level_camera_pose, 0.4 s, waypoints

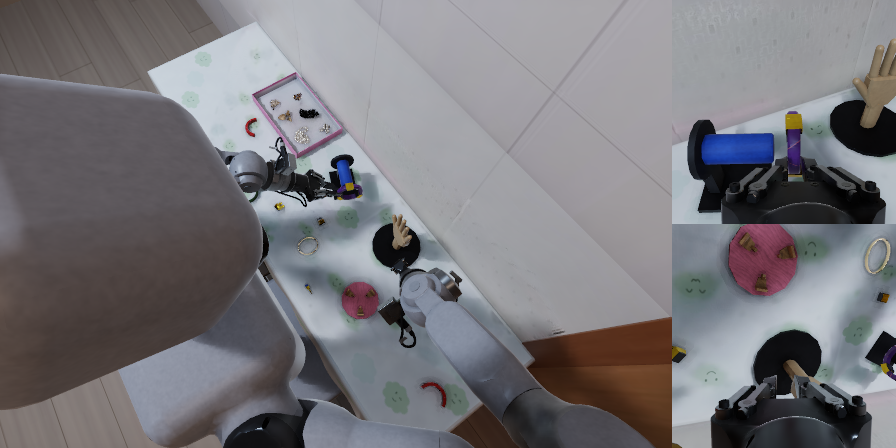R 173 940 258, 2 89 46, -64 -34 69, 19. L 7 987 506, 77 62 12, 16 0 -99, 14. Camera 1105, 0 93 38, 100 0 0
R543735315502589546436466569019 L502747377577562512516500401014

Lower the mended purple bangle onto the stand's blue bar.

L499748386578561513517500401000
